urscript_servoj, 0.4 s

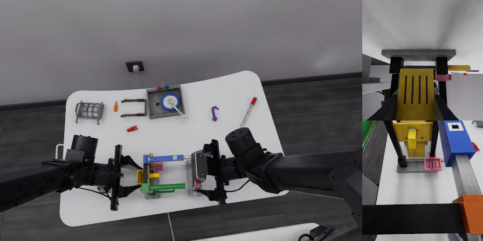R joints 27 103 30 18 -40 -48, 231 -63 65, 6 76 -64, 100 -8 0, 82. L joints -16 108 40 -7 48 -107, 242 93 65, -8 -76 -64, 99 -10 -1, 40. Camera 135 -7 743, 37 -5 -93, -13 -99 0
servoj([0.4755, 1.7969, 0.5158, 0.3070, -0.6895, -0.8347]) # right
rq_move(17) # right
servoj([-0.2880, 1.8818, 0.6990, -0.1178, 0.8438, -1.8595]) # left
rq_move(139) # left

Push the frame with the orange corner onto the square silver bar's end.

servoj([0.4774, 1.7955, 0.5164, 0.3098, -0.6832, -0.8372]) # right
rq_move(0) # right
servoj([-0.2891, 1.8831, 0.6989, -0.1154, 0.8437, -1.8611]) # left
rq_move(95) # left
